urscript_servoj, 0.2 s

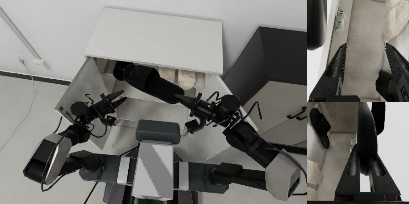R joints 43 74 -63 -8 22 -93, 212 -61 7, 41 91 -6, 3 5 100, 10. L joints -14 72 -19 -62 -39 80, 255 163 -95, 60 -79 10, -2 -13 -99, 50. Camera -113 10 576, 46 3 -89, 9 -100 2
servoj([0.7528, 1.2875, -1.0933, -0.1367, 0.3838, -1.6287]) # right
rq_move(230) # right
servoj([-0.2386, 1.2484, -0.3284, -1.0865, -0.6863, 1.3953]) # left
rq_move(136) # left

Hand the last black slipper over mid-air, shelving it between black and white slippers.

servoj([0.6276, 1.1674, -0.9923, -0.0642, 0.6182, -1.6854]) # right
rq_move(255) # right
servoj([-0.1801, 1.2169, -0.3928, -1.0425, -0.8753, 1.3589]) # left
rq_move(134) # left
